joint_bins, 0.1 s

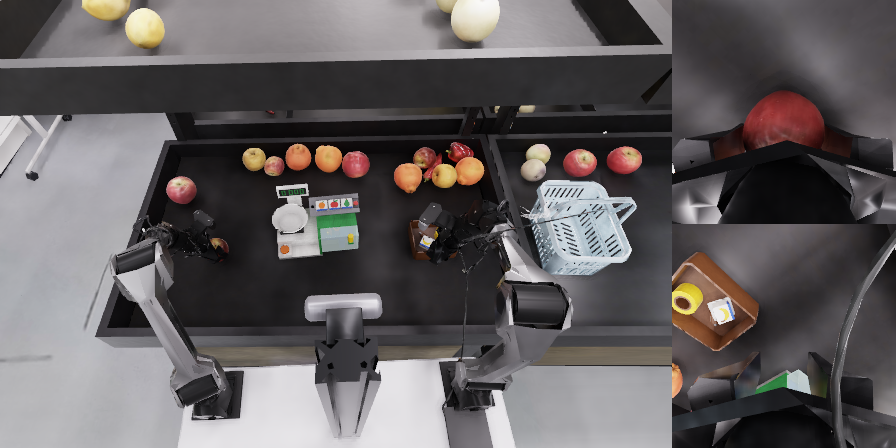R joints -5 92 -59 21 54 -67, 321 -260 206, 20 26 -94, -78 62 1, 43. L joints 21 130 -75 -39 36 92, 432 378 49, 32 -29 -90, 63 77 -2, 74. Camera -160 -4 1084, 54 0 -84, -3 -100 -2

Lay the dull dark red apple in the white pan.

128 128 128 128 128 128 130 128 128 127 126 129 129 98
